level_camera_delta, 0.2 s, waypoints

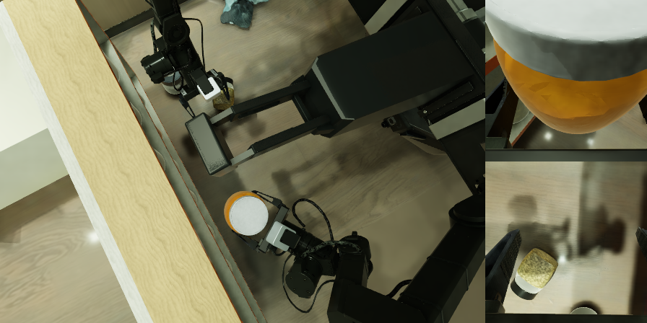R -88 808 301, 30 82 -48, -84 -1 -54, 100. L 9 706 11, -84 22 49, 49 -6 87, 90. Camera 1055, 0 98 18, 100 0 0

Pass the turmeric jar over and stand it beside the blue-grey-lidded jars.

R456530562505508503501 L440466484506476506478
